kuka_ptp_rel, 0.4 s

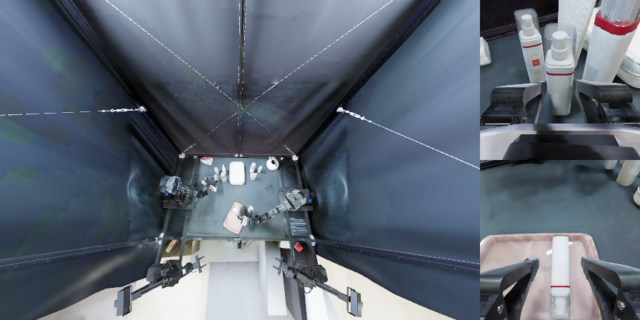R joints 31 19 26 105 -43 -62, -117 -8 63, 35 68 -65, 89 -46 -1, 53. L joints -3 2 70 107 56 -161, 162 211 69, 78 -45 -44, -50 -87 0, 27. Camera -226 8 1254, 44 -1 -90, 1 -100 2

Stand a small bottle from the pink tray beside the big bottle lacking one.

R: PTP_REL {A1 -0.06, A2 4.52, A3 0.87, A4 -6.05, A5 1.08, A6 8.04}
R: GRIP(53.7)
L: PTP_REL {A1 -1.86, A2 7.48, A3 0.33, A4 2.08, A5 5.16, A6 -8.35}
L: GRIP(0.0)
